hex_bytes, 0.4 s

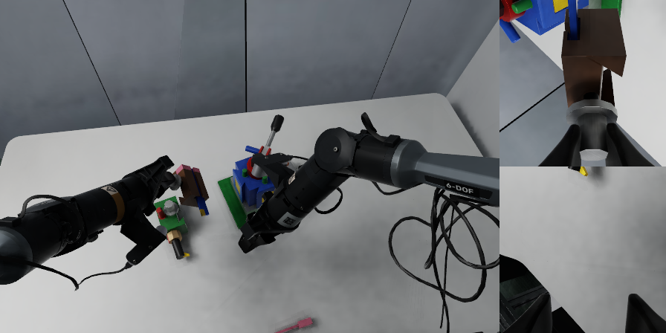R 9 560 225, -53 82 -23, 62 56 55, 43. L -152 537 325, 39 63 68, -67 70 -26, 17. Camera 710, 0 83 55, 100 0 0

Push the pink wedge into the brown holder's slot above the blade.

60A8608A06EB7534C58E98077FE800800800800FFF
